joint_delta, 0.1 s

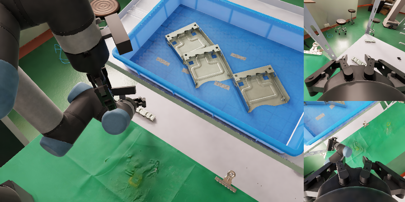R joints -200 -113 125 -111 -93 -5, 371 -261 399, 12 -11 -99, -28 -96 7, 59. L joints -241 -39 103 -131 -44 -128, 529 -70 43, 51 57 -65, 81 -58 12, 60. Camera 249 -602 846, 35 48 -80, 81 -58 0

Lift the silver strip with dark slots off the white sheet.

R505516527425497428500 L526511508438497511501
